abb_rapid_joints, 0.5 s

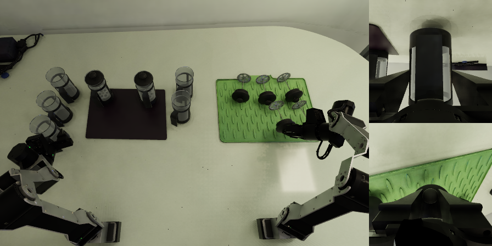R joints -30 101 56 -36 -31 -23, 320 -373 75, 36 37 -86, 0 92 40, 26. L joints 42 100 25 45 24 12, 333 496 82, 86 23 -45, -27 96 -1, 69. Camera -4 6 867, 42 0 -91, -2 -100 -1
T_ROB_R: MoveAbsJ [-30.3,100.6,55.8,-36.3,-30.6,-22.8], vmax, fine, tool0;
T_ROB_R: g_MoveTo 25.8;
T_ROB_L: MoveAbsJ [42.3,99.7,25.2,45.1,23.5,12.1], vmax, fine, tool0;
T_ROB_L: g_MoveTo 68.9;

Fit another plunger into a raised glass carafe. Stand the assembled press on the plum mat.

T_ROB_R: MoveAbsJ [-13.8,91.3,69.1,-63.0,-31.2,8.6], vmax, fine, tool0;
T_ROB_R: g_MoveTo 0.0;
T_ROB_L: MoveAbsJ [29.0,79.3,13.1,38.2,23.9,12.2], vmax, fine, tool0;
T_ROB_L: g_MoveTo 27.5;
